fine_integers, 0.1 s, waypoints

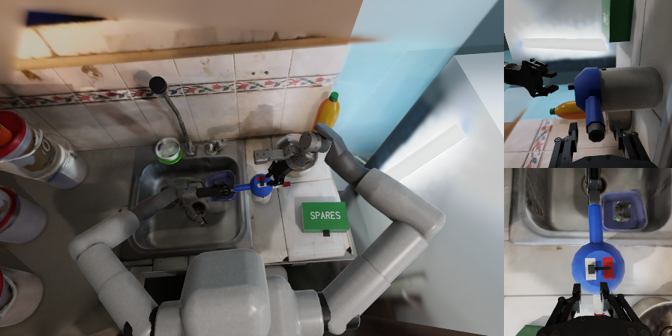R 427 -123 363, -3 50 -86, 100 6 0, 24. L 432 22 281, 4 -100 0, -1 0 -100, 45. Camera 42 -45 1238, 45 -2 -89, -8 -100 -2
42662,-12279,36297,-18614,-19752,-5049,2445,43216,2214,28056,-484,22065,-22023,4498

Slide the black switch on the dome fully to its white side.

42593,-12231,36276,-18500,-19757,-5023,2646,43234,3630,27880,-426,22048,-22098,4482
